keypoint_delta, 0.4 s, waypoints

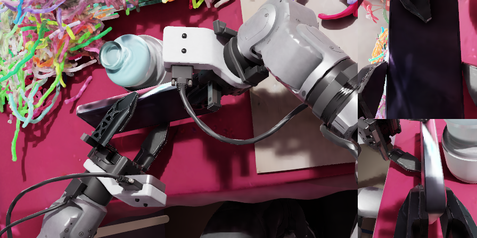R -294 657 80, -82 48 -32, -15 36 92, 13. L -354 655 61, 50 27 82, 6 94 -35, 79. Camera 721, -43 90 7, 90 43 0

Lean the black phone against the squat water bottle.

R499500500498503511502494488 L498496488499506498498498503
